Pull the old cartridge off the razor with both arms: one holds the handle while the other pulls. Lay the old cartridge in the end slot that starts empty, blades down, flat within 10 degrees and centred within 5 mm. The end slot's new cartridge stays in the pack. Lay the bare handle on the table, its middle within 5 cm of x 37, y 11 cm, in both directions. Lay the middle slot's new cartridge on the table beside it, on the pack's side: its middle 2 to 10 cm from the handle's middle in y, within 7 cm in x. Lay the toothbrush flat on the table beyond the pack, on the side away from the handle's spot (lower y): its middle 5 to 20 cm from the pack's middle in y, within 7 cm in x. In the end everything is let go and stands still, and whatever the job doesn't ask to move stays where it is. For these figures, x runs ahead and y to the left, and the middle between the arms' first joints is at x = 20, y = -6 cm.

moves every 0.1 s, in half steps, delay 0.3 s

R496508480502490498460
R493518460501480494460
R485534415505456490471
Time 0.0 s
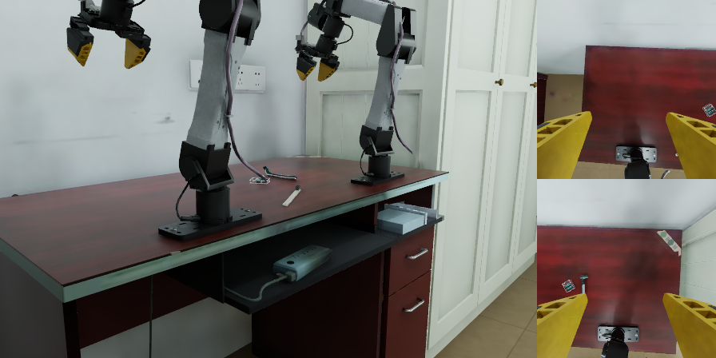C510 R533484612464588530565501576094 L416482481463587532566500575094

R480540383511438487489
R478546361515426485494
R476552359517422483500
R478558361516422481500
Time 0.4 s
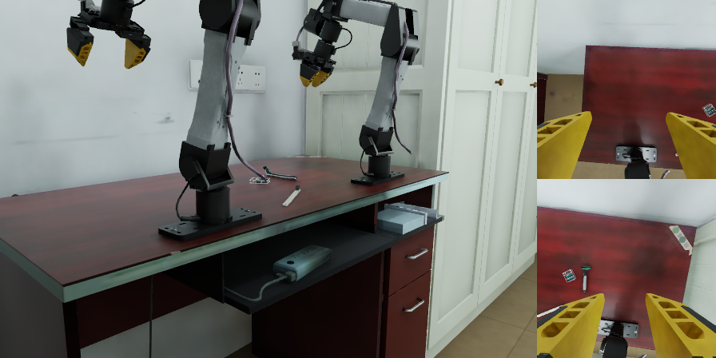C510 R531490602465591522553500585048 L416482481463587532566500575094

R479562363514424481500
R477560365515426483500
R477560365515428483500
R475562366513430483500
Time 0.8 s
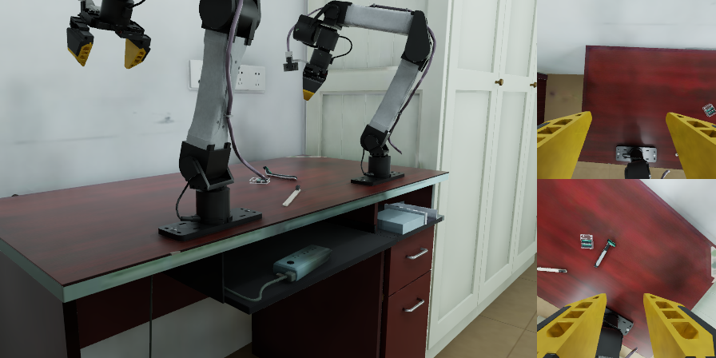C510 R527501575468594509507493600045 L416482481463587532566500575094

R473568364512432481500
R473568364512432481500
R475568362510430481500
R474568360510426481500
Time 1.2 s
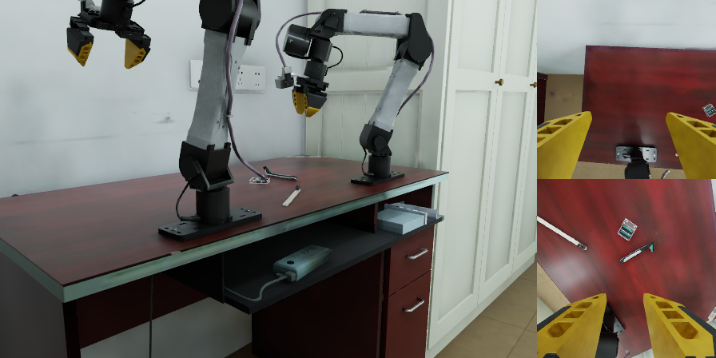C510 R524512550476597501459489590045 L416482481463587532566500575094

R470562354508422481500
R464552350503420486500
R460548351499420488500
R468556382497436490500
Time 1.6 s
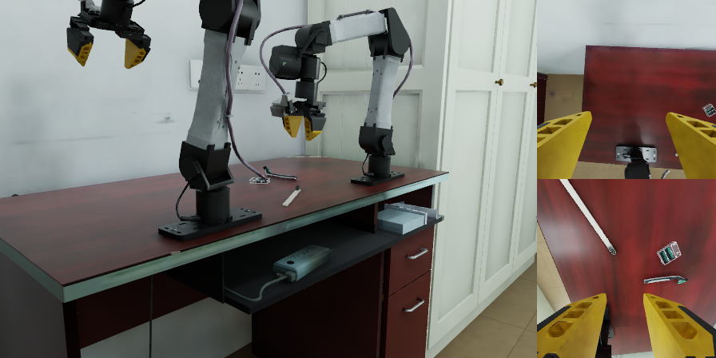C510 R521526528492600502425493566045 L416482481463587532566500575094

R474564408496452494500
R484552447494470497500
R487538467494482500500
R492516481494490502500
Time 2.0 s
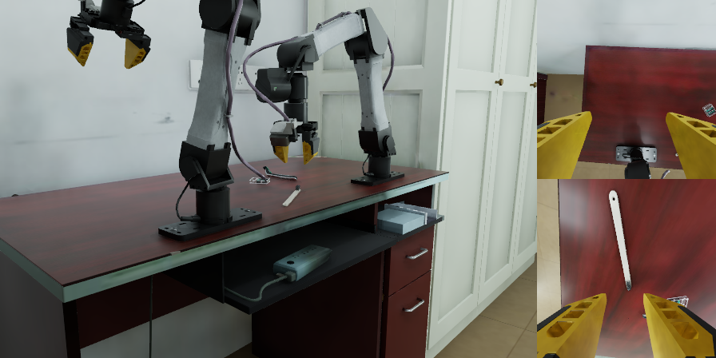C510 R517539508501600504406500534045 L416482481463587532566500575094

R499508488496494500500
R505508494
R503506492
R503506492
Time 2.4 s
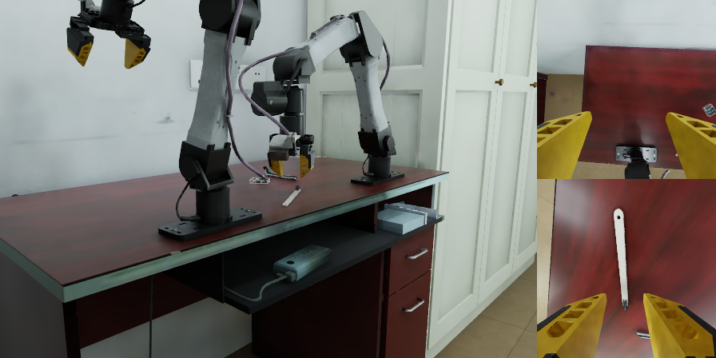C510 R515544503500600502404500526045 L416482481463587532566500575094

R503506492
R503506494
R504504496
R502504498
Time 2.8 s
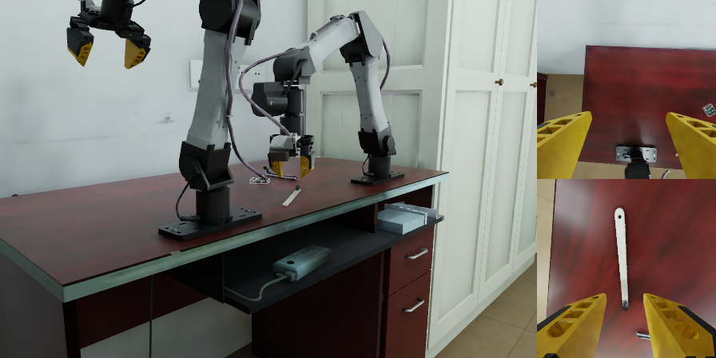C510 R515545503500600501403500526045 L416482481463587532566500575094

hold
hold
hold
hold
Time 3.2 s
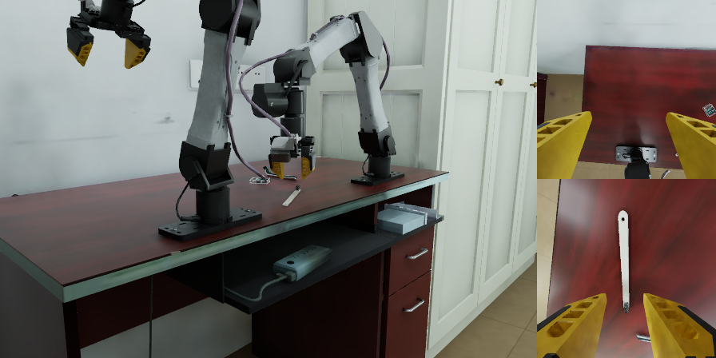C510 R515545502501600501403501525045 L416482481463587532566500575094

R500510500500500500488
R500522498500500500488
R502544498502498498494
R504562496
R504564498
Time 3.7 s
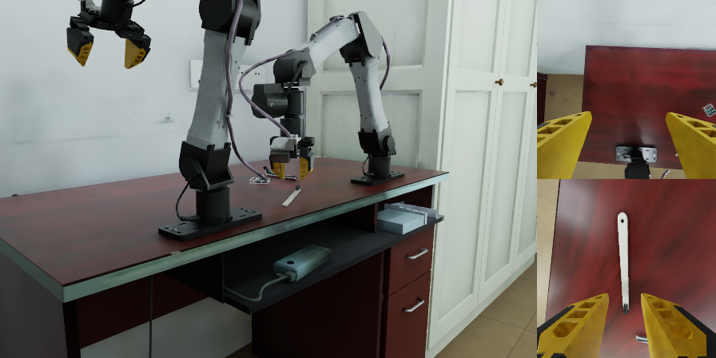C510 R515546502501600500403501524036 L416482481463587532566500575094

R506558501
R504538502
R504528504
R504528504502500498467
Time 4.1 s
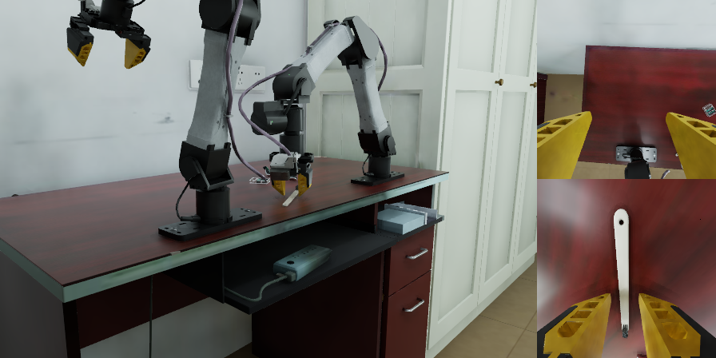C510 R515555501501600501403501524034 L416482481463587532566500575094

R504528504502500498467
R511528509504500496489
R511528511505500494490
R511528511505500494490
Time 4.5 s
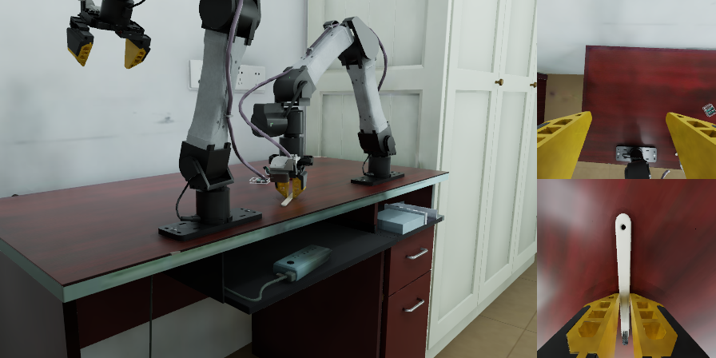C510 R514556500499600499403499523011 L416482481463587532566500575094

R511528511505500494490
R511528511505500494490
R511528511505500494490
R511528511505500494490
R511528511505500494490
R511528511505500494490
R511528511505500494490
R511528511505500494490
R511528511505500494490
R511508511505500494490
R511486511505500494490
R510444519506508496490
R504404524504516498490
R486398549497546506490
R470400571490574519490
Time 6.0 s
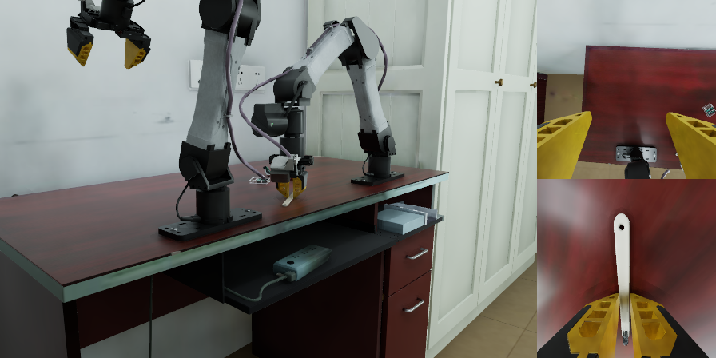C510 R516556501502600501403502523011 L416482481463587532566500575094

R473426613492604519490
R494458645499620510490
R503480656500628504490
R503484654500632504490
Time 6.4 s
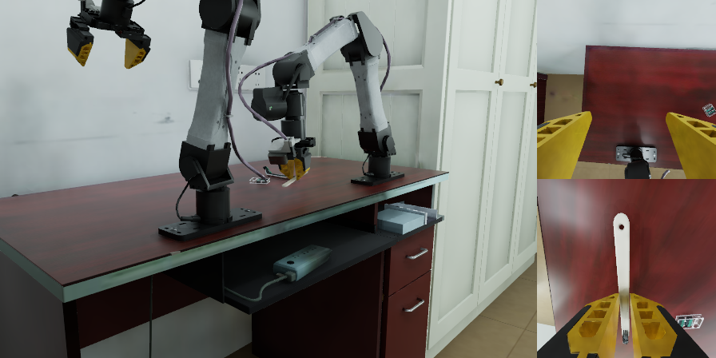C510 R516545510504600502409503542011 L416482481463587532566500575094

R503482654500632506490 L513508509500500500460
R503480652501632508490 L524516518500500500460
R503482652503632508490 L551530536502500502469
R504482650502630506490 L572536548504498506487
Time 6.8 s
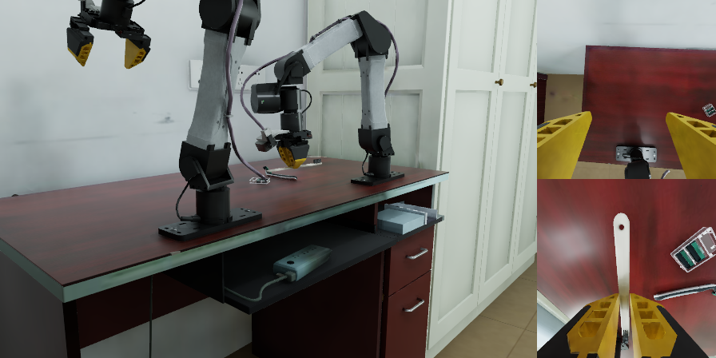C510 R517543535504600501453501588011 L416483481464588532566500575085

R506490642502622506490 L587542553506494505493
R507498632502614506490 L587546553506488503500
R506524594502582506490 L583552551506482501500
R503548560502558504490 L579554552506480503500
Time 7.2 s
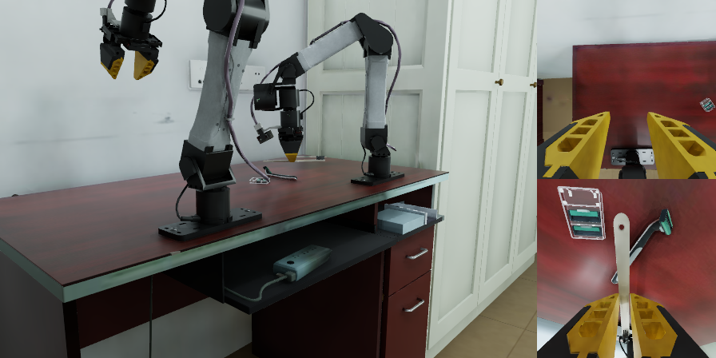C510 R517543560504600500520499598011 L425489489465587534571501570046

R510564527502532498490 L575552552506478503500
R511566515500520496490 L575550552508478505500
R511542509502512496490 L573550554508478505500
R509522509502510498490 L571556556506478505500
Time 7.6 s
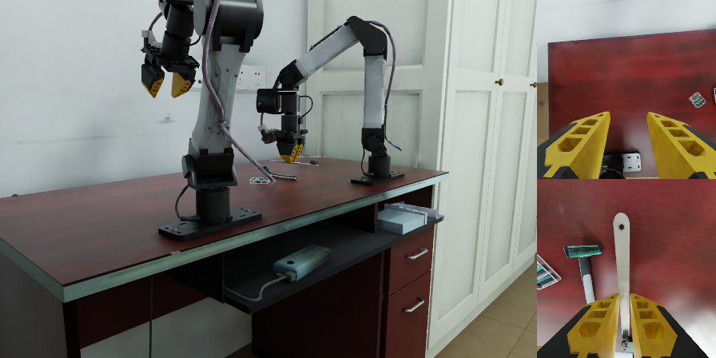C510 R516548575500600500557500582011 L443499501466586537574501567046

R503506512502510500490 L571556558506480505500
R501500512502508502490 L571556558507480507500
R501498510502508500514 L573554560509482507500
R503498510502508500509 L573554560509484507500
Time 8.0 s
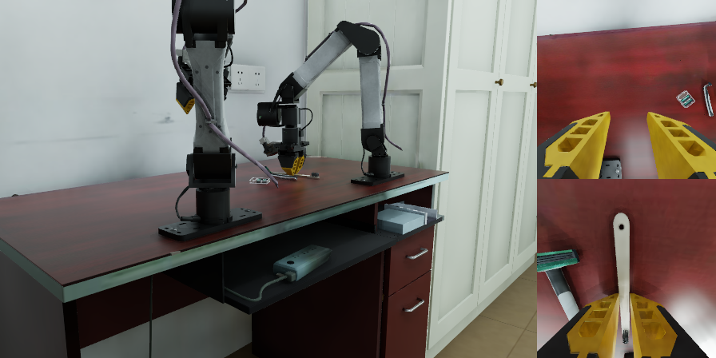C510 R517556575502600499559499580011 L458508511464585538574501567046

R503484512502508500517 L573554562508484505500
R503470512502508500509 L576554564508486505500
R499438518500504506506 L580546570512488505500
R486404525499500514500 L585534579516490505500
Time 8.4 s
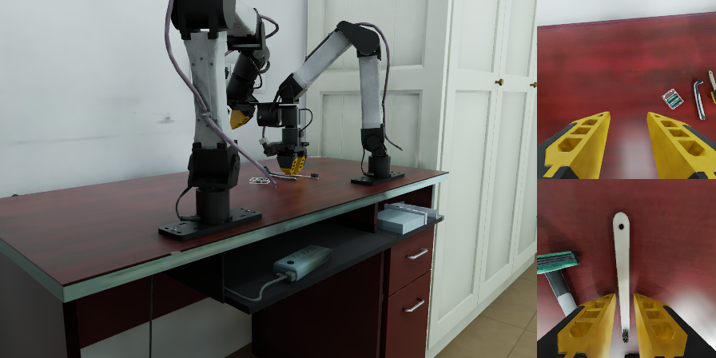C510 R517556575502600499560499580023 L473519522461584538573503568046

R474368552493488535516 L585530581518490504500
R470350571486474547516 L587532583516490505500
R481346582480462554508 L587536581516492503500
R483348580479452558500 L589538583516494503500
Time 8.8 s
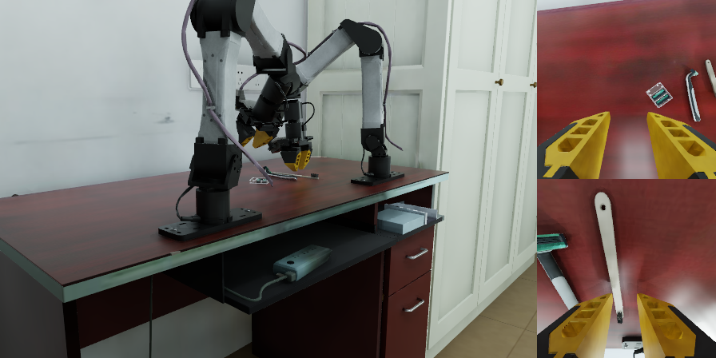C510 R521550576506600496562499579033 L488530532458582538572505569046

R481374562482452552500 L587536579514494503500
R478398544490456547500 L587536579514494503500
R478440522495468533500 L567526563512494503500
R483466509498478520500 L550518548512494503500
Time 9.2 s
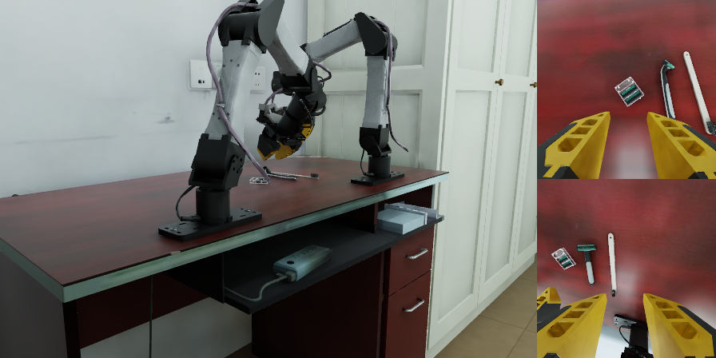C510 R521528589487598483553522582045 L503540543456580540572505569046

R486476503501488514500 L527502530510494503500
R491478507503494510500 L512492521510496501500
R493478507503498508500 L505488514508496501500
R493478507503498508500 L503490512506496501500
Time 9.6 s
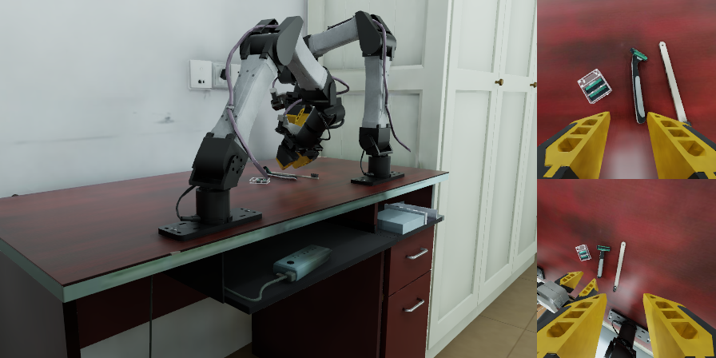C510 R520521593477594475537532587045 L514546552455579542571503570046

R495482506502500506500 L503490512506496501500
R496488504 L503490512506498501500
R500492502 L503494508
R500496502 L502498504
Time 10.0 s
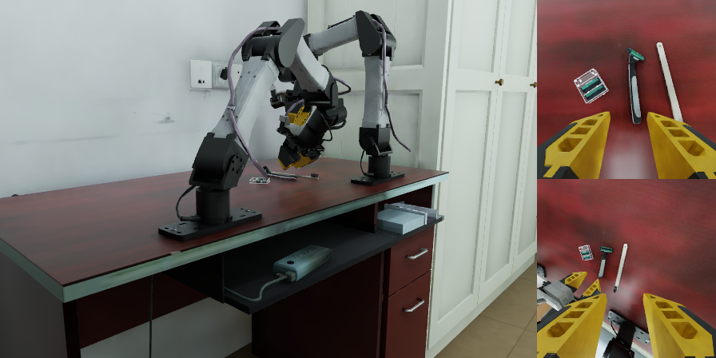C510 R519519593475594475534533588045 L514546553455578543571502571046

hold
hold
hold
hold
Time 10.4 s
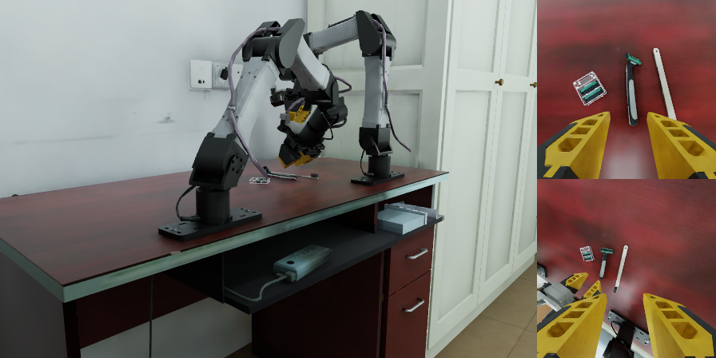C510 R519519593475593475534533588045 L514545554454577544570501571046

hold
L498510504500498500490
L495518508500498500490
L489536515500496500494
L482550522
L480554522500494500500
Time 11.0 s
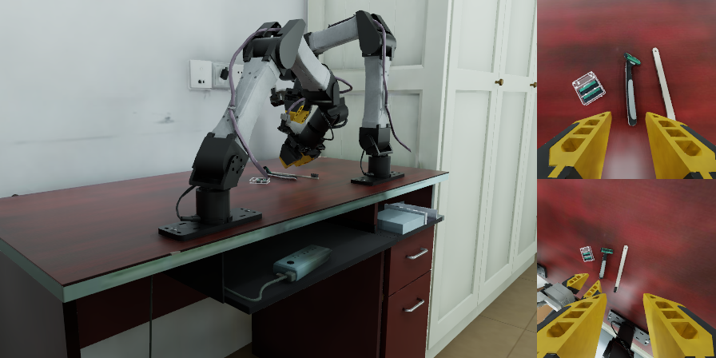C510 R519518593474593475534533588045 L515546554454577544570501571040

L471552516498494502500
L471538512496494502500
L475524508
L480514504
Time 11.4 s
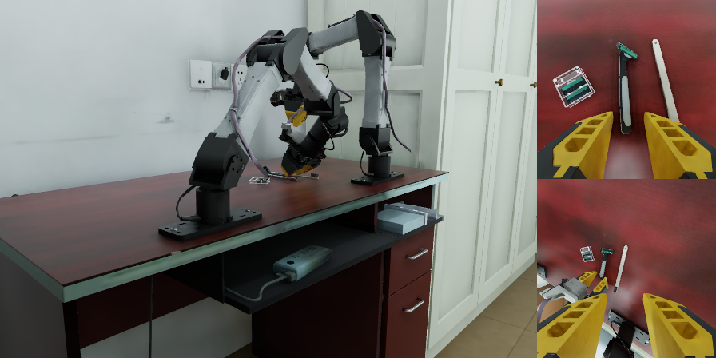C510 R519518593474593475534533588045 L515553557454577544570500572038

L482514503
L482514503498498500461
L482514503498498500461
L482514501496498500484
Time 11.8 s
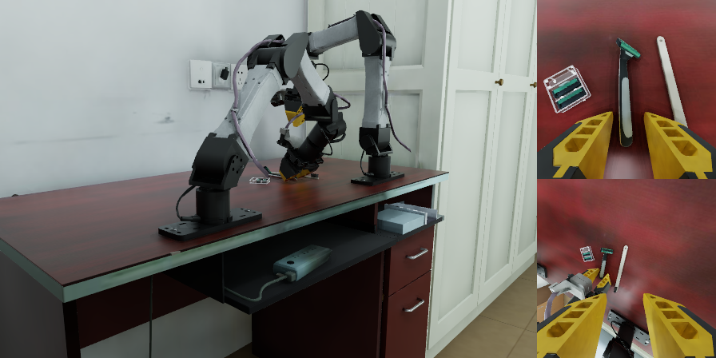C510 R519518593474593475534533588045 L514555558453577544569501573038

L482514499496498500487
L484514497496500500487
L488514495496500500487
L493514491494502500490
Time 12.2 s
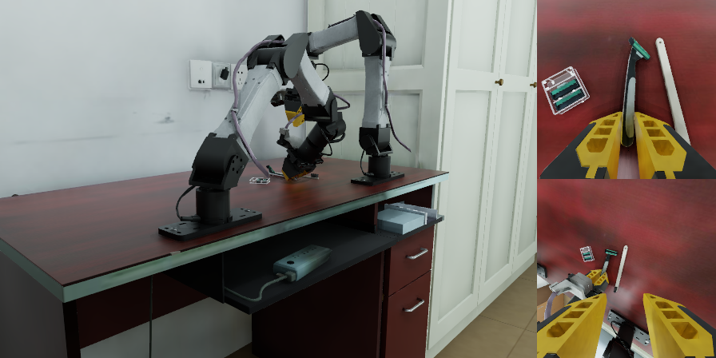C510 R519518593474593475534533588045 L514555559453576544568500573014

L495514488494500500490
L495514488494500500490
L495512488494500500490
L495512488494500500490
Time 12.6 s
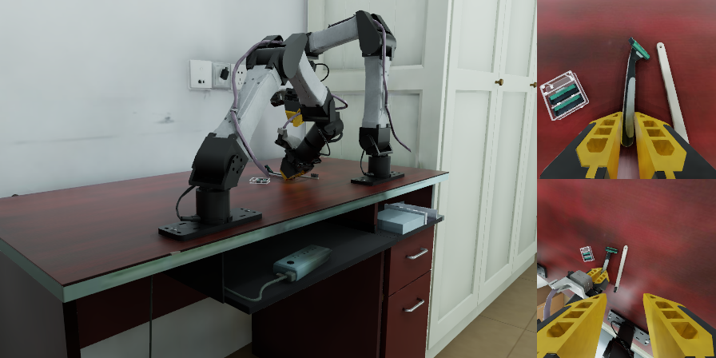C510 R519518593474593475534533588045 L513555560452576545568499573014

L495512488494500500490
L495512488494500500490
L495512488
L495488490
L495464488494500500490
L487420485495514490490
L483376485498528480490
R495494490500498502514 L461356471504558470490
R490486481498496504514 L453352466513586461490
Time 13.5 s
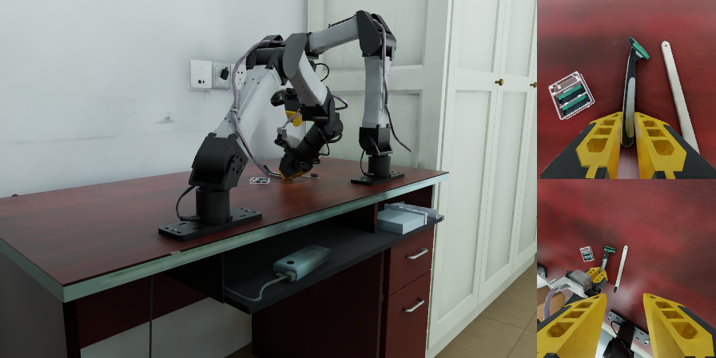C510 R519518593474593475534533588045 L511555558451576542568504573014

R481472459497492508507 L442380453522608476490
R471460442495488510500 L445414446532622493490
R462454427493486515500 L458442447544626516490
R458452423493486515500 L470454452555626532490
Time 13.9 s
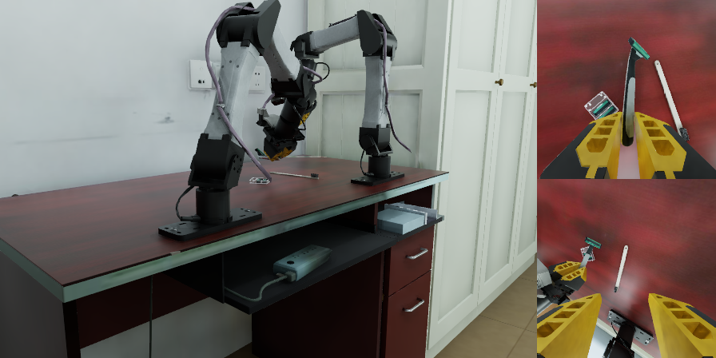C510 R519517593474593476534533588058 L501538554476580555582487555014

R459452421491488515500 L479450464566618549490
R459452421489488513500 L485446469575610558490
R463452421489490513500 L492442475580600570490
R463452421489488513500 L494440474584592575490
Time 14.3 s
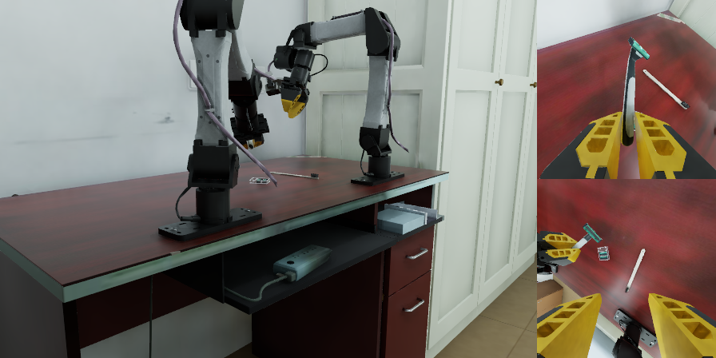C510 R514510583470591473524535590058 L486530549507562578599484504014

R463452419489488513500 L496434476587582583490
R463452421489488511500 L498444476583572587490
R463454421489488511500 L502450474582564592490
R463454421489490511500 L502446474582558594490
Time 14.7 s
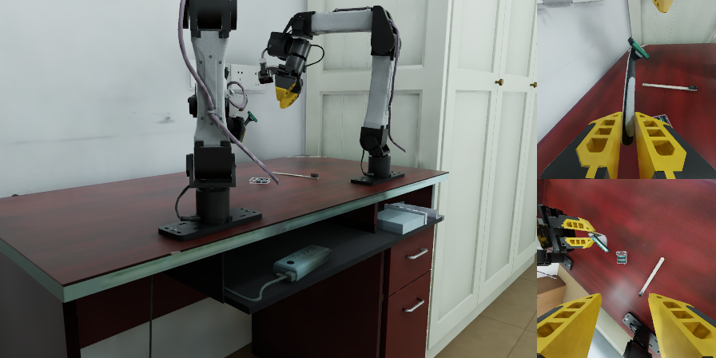C510 R508501571465588468515539591058 L476522547527530592591525465014

R463456421489490509500 L502442472582550598490
R461456421489488509500 L504436470584546599490
R458476429491490507500 L504424474586540599490
R454498434490492505500 L500418476587536601490
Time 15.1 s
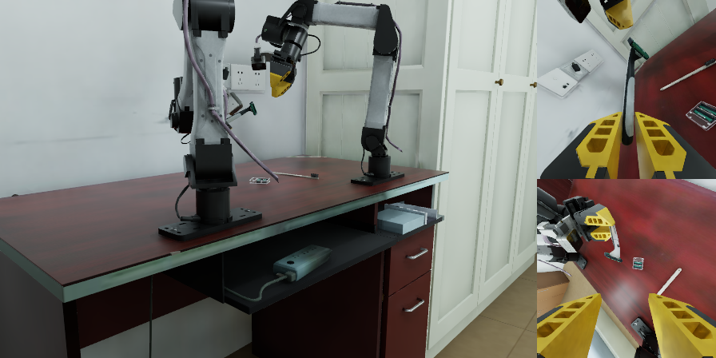C510 R503493560461584463505542591058 L470514546542506590558575468014

R457536443492496497500 L504432480571530582490
R460560451493498493500 L506444481558524567490
R466586457495500486500 L513464487536518541490
R471598460497500482500 L513472493522514526490
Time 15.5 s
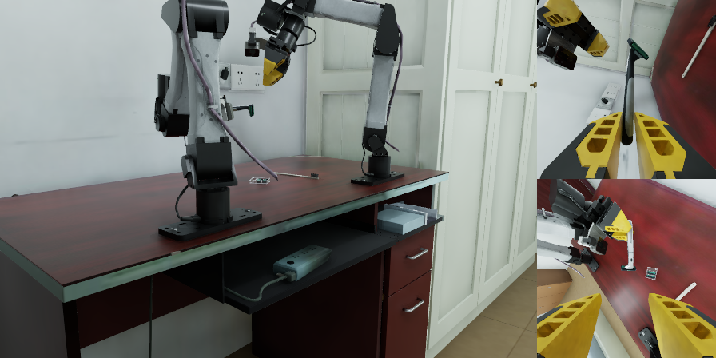C510 R496486549455579459496544590058 L467505543556493583511599500014

R477590468499502482500 L510474497513510515490
R484580475501502482500 L506474501511506509490
R493564483501502484500 L504474502509506507490
R497552488501500486500 L504474502506504505490
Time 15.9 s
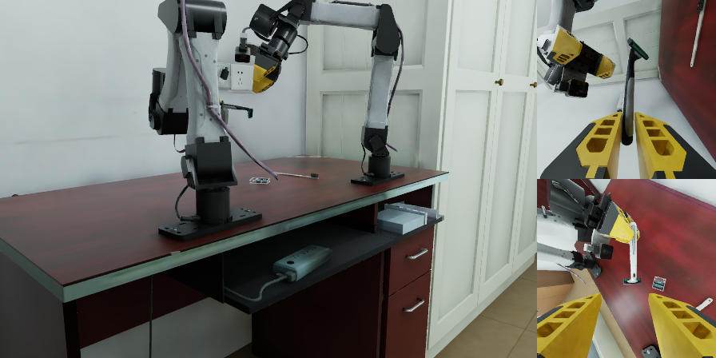C510 R490492543453577457493546589058 L467503540564493577492598516014

R499546492501500486500 L504478502506504503490
R499544492501498486500 L504484500
R499544492501498488500 L504486498
R499544492501498488500 L504492500
